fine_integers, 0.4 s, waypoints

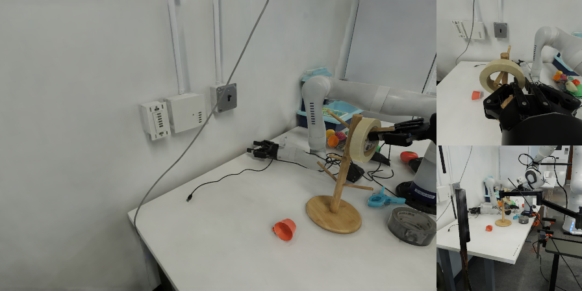R 572 -186 291, 91 -4 -42, -2 -100 6, 22. Camera 428 471 551, 70 -55 -45, -64 -77 -5
57236,-18639,29083,25993,234,16569,2220

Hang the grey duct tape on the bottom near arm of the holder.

57635,-18551,28689,25861,19,16713,4769
